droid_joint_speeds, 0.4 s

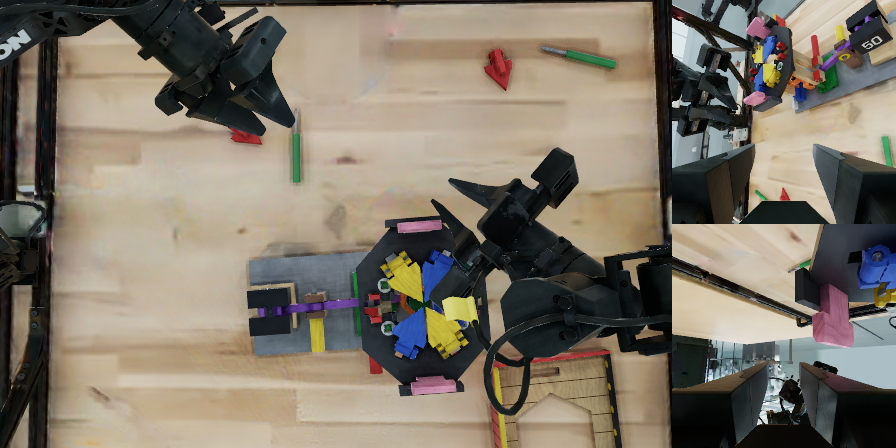R joints 8 74 53 -20 41 30, 64 -100 224, 57 65 -51, -76 66 -1, 24. L joints 41 105 94 -66 56 -40, 139 83 248, -55 -64 -54, 0 64 -77, 50. Camera 3 -4 870, 5 3 -100, 0 -100 -3

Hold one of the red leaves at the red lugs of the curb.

[-0.95, -0.12, -0.41, 0.28, 0.02, 0.03, 0.70, 0.00, 0.00, 0.00, 0.00, 0.00, 0.00, 0.37]
